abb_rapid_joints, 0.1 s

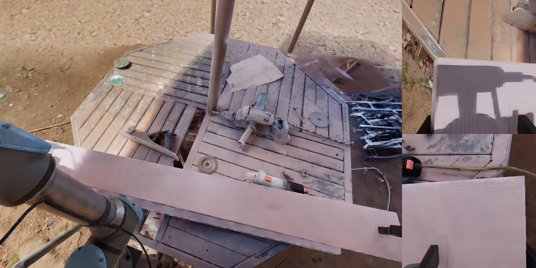R joints -120 -104 -105 -75 115 -40, 413 -568 141, 6 46 -89, 13 -88 -45, 88. L joints -4 -103 -103 -86 69 82, 258 733 145, 35 -39 -85, 7 -89 44, 88. Camera 125 2 901, 51 18 -84, 33 -94 0
T_ROB_R: MoveAbsJ [-120.2,-103.7,-104.7,-74.9,115.0,-40.1], vmax, fine, tool0;
T_ROB_R: g_MoveTo 87.6;
T_ROB_L: MoveAbsJ [-3.8,-103.4,-103.1,-86.3,69.3,81.6], vmax, fine, tool0;
T_ROB_L: g_MoveTo 87.6;

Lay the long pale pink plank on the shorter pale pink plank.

T_ROB_R: MoveAbsJ [-120.3,-106.0,-107.9,-69.8,115.3,-40.5], vmax, fine, tool0;
T_ROB_L: MoveAbsJ [-3.4,-105.6,-106.4,-81.7,69.4,82.0], vmax, fine, tool0;
T_ROB_L: g_MoveTo 87.4;
